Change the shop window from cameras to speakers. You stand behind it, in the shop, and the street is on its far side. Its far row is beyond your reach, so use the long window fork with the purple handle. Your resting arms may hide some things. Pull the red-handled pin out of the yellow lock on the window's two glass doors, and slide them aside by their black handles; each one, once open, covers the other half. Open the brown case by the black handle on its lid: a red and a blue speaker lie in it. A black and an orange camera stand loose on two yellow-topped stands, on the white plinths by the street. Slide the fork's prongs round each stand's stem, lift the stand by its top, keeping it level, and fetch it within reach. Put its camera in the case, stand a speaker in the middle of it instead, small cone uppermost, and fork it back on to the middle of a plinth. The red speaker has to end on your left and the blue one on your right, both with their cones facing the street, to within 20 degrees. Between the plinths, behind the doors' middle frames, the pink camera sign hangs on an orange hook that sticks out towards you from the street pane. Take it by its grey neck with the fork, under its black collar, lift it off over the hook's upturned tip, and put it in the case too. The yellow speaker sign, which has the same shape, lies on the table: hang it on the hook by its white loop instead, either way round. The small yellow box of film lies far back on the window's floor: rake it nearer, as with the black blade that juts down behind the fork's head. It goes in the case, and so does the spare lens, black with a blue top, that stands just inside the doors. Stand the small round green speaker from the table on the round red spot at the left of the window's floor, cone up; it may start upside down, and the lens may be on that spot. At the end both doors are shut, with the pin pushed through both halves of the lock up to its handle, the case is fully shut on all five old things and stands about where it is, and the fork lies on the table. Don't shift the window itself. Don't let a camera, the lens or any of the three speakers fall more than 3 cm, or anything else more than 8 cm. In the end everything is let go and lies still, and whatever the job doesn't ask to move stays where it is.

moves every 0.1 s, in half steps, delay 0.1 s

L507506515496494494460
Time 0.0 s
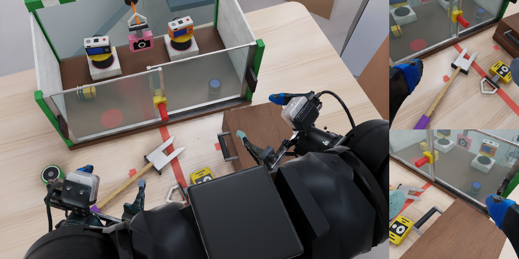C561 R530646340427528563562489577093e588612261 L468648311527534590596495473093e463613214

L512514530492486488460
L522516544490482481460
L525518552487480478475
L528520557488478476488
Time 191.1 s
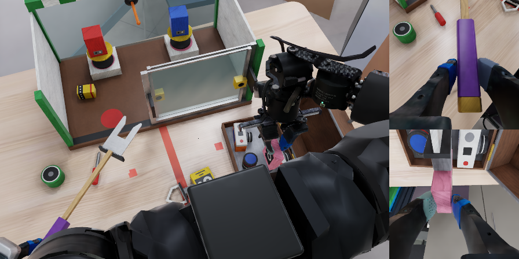C561 R544669331505595470597503526017e584606315 L437665284538553576589501455020e433589225

R497514497e493494512
R501512498496502499490e496492511
R503510503
R502512507
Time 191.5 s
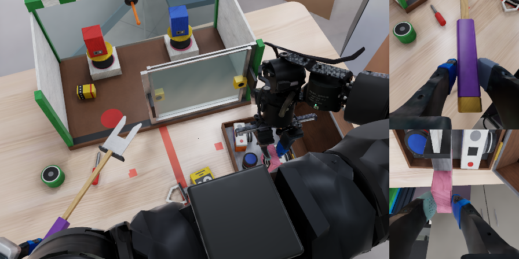C561 R543672330506594467597502524017e582607317 L437665284538553576589501455020e433589225

R498514499499500497490
R499516497
R499510497
R501504498
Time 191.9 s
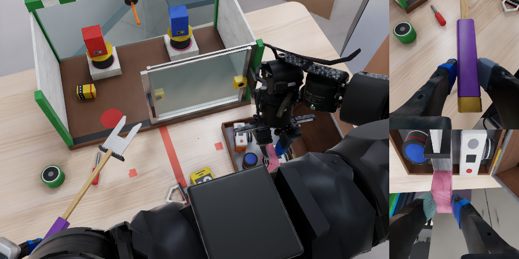C561 R543674331506594467597502523017e581608317 L437665284538553576589501455020e433589225

hold
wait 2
R502514501
R503524503499500497490
R502526501
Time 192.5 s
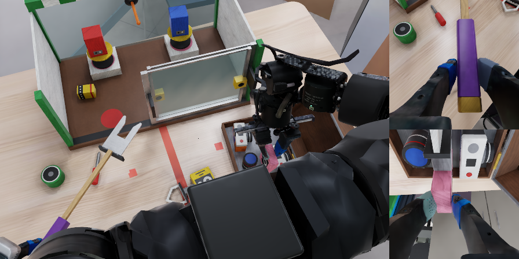C561 R543676331507594467597501523017e580608317 L437665284538553576589501455020e433589225

R500522500
R501514498
R501512498
R501514498
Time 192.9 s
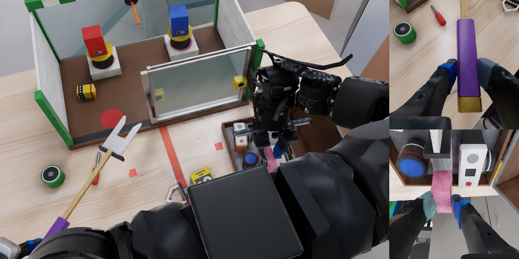C561 R543679332507594467597501523017e578610317 L437665284538553576589501455020e433589225

R501516498
R501516498
R501512498
R501506498
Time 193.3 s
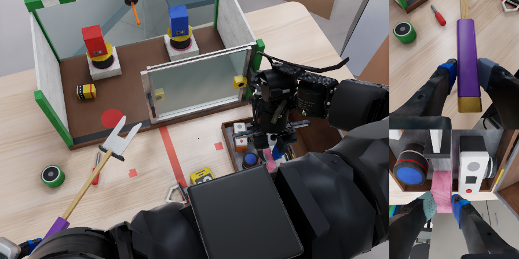C561 R543682332507594467597501523017e577611317 L437665284538553576589501455020e433589225

R501504496
R501504496
R501504496
R501504496
R501504498
R501504496
R501504496
R501504496
R501504496
R501504498
R501504496
R501504496
R501504496500500500514
R501504498500500500514
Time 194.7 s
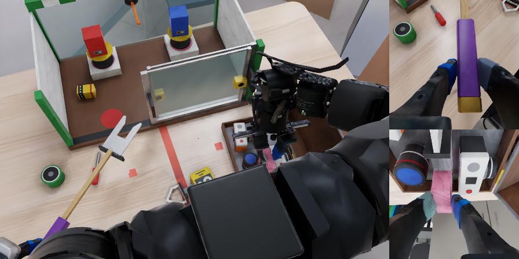C561 R543682332507594467597501522019e577611317 L437665284538553576589501455020e433589225

R501502496498502499510
hold
hold
hold
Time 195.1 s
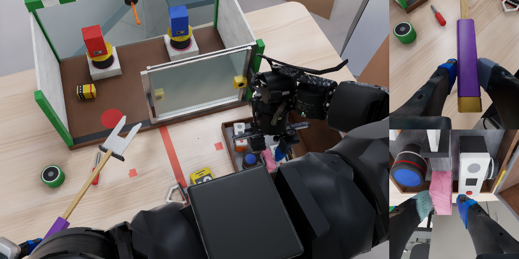C561 R543683331507594466597500522029e577611317 L437665284538553576589501455020e433589225

hold
R500476504
R500456506
R496454509504496501500
R493460508505494504500
R484466503505492508500
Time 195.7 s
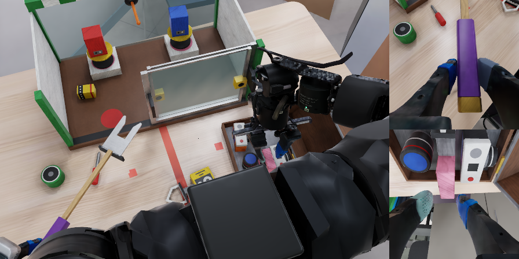C561 R542677331507594466597502525029e578609318 L437665284538553576589501455020e433589225

R477470504507490511500
R458480510508486512532
R441486514510482514532
R425500512510482512518
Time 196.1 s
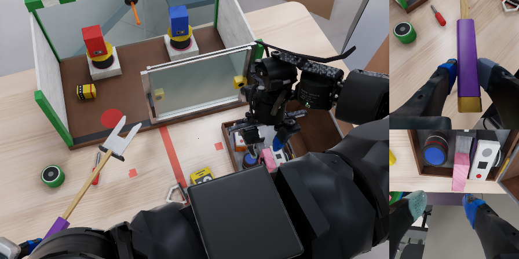C561 R537672332504595470595506531051e578608318 L437665284538553576589501455020e433589225

R422514509511484511500
R428520505508488507500
R433524496509492504500
R431530491512492502500
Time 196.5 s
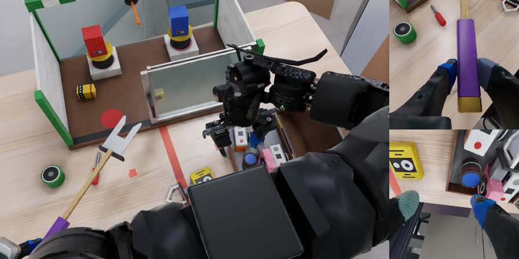C561 R524675334500597477591509541060e570612321 L437665284538553576589501455020e433589225

R434530484510492502500
R458518486504496501500
R467516486504498500500
R471520487508500496500
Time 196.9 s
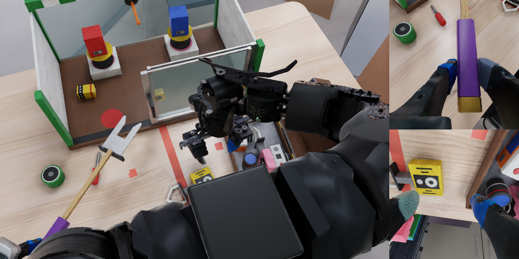C561 R513679332500599484589507544060e562616321 L437665284538553576589501455020e433589225

R469520480505498498500
R473516481504498500500
R481514487
R487514489503500499500
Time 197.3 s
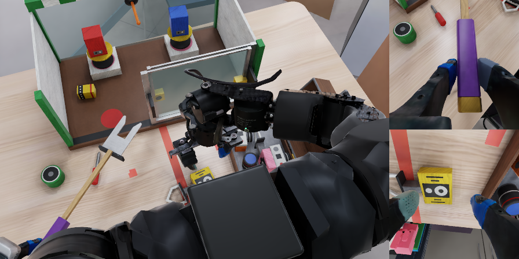C561 R508683330502599488589504545060e557618320 L437665284538553576589501455020e433589225

R490512492
R491512490503500499500
R490512492
R491514490503500499500
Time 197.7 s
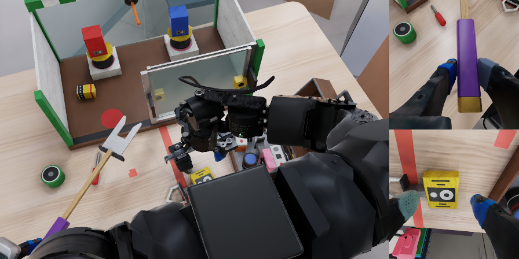C561 R506685329502599490589502545060e555619319 L437665284538553576589501455020e433589225

R492512493e487516482
R495506492
R496502492
hold
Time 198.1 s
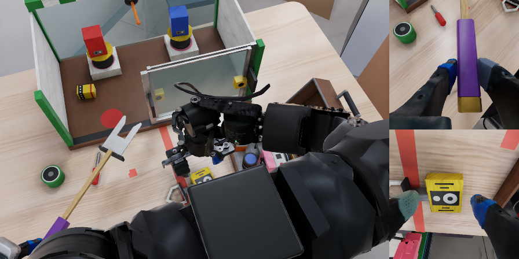C561 R505687328503600492589501545060e554621316 L437665284538553576589501455020e433589225

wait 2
R501512498
R500522496
R500524494
R498518495
